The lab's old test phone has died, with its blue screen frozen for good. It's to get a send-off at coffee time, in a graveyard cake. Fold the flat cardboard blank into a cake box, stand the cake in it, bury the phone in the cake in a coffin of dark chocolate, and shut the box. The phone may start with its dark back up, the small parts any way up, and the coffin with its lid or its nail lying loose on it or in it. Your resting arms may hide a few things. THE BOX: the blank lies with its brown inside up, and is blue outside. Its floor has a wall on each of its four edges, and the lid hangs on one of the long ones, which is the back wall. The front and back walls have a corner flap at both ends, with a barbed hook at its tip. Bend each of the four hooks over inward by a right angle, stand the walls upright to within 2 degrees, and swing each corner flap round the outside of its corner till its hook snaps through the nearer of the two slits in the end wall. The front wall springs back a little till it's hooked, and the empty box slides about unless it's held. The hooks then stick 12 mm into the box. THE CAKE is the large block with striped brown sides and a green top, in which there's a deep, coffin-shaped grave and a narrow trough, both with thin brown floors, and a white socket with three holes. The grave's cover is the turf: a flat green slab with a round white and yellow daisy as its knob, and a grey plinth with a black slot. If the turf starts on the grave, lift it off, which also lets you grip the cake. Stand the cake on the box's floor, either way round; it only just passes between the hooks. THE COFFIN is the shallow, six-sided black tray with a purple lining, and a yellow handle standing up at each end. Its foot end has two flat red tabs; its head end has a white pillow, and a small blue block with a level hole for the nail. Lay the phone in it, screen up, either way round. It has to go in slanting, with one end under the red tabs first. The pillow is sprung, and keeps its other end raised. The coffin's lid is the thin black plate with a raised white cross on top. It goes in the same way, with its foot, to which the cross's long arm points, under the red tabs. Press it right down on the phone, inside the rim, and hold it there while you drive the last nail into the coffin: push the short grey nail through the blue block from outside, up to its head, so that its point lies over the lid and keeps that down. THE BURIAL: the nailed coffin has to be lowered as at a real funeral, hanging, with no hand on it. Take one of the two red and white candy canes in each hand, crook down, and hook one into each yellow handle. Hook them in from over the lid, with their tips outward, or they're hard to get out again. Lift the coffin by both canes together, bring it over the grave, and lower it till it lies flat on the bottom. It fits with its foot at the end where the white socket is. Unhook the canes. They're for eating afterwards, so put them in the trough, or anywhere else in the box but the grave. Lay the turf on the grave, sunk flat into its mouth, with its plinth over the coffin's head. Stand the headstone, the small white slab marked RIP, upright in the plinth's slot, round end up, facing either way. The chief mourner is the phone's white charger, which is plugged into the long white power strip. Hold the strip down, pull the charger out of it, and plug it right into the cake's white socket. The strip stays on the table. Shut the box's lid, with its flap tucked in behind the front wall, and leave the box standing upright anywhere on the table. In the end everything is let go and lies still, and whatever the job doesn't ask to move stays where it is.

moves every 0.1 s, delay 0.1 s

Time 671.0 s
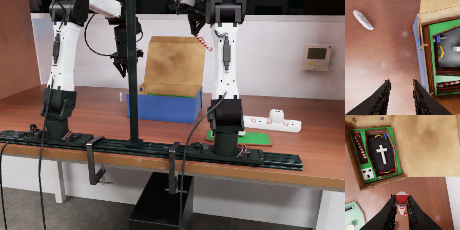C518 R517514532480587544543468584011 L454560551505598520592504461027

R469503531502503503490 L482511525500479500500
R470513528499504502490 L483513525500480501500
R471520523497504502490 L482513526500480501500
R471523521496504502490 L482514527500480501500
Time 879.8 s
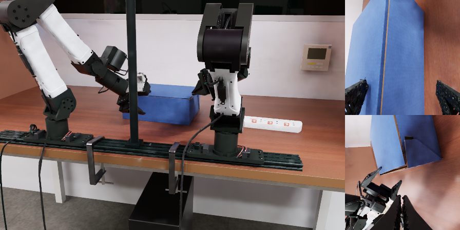C518 R517560490438551560537586465000 L478575510571559539481570431080

L501496503496500502489
L502496502495501502500
L503492505496501501500
L505488507497501500500
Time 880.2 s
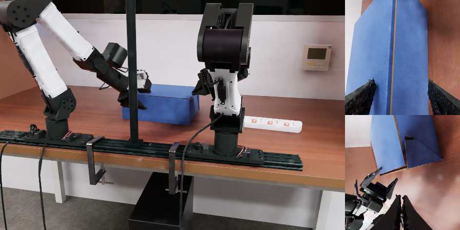C518 R517560490438551560537586465000 L478573511569562538479567429065

L508487508498502498500
L510488510
L508490510
L507494509
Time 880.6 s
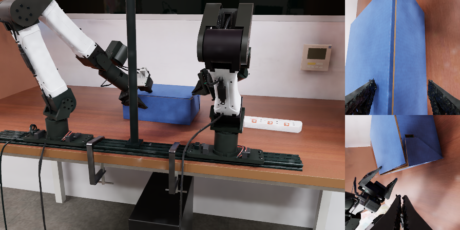C518 R517560490438551560537586465000 L480573511569564534477564426064

L507496510
L507496509
L505494509
L503495508
